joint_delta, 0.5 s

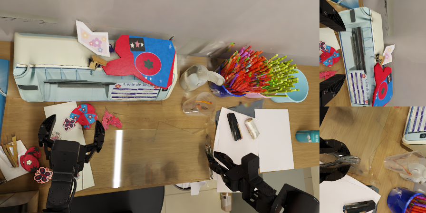R joints 54 -54 -4 -133 -48 34 -17, 214 -284 69, 47 16 -86, 32 -95 0, 24. L joints 34 11 2 -139 9 44 -2, 373 213 168, 81 -15 -56, -17 -99 2, 105. Camera 316 197 842, 12 -33 -94, -4 -94 32

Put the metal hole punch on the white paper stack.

R565515411547479455545476
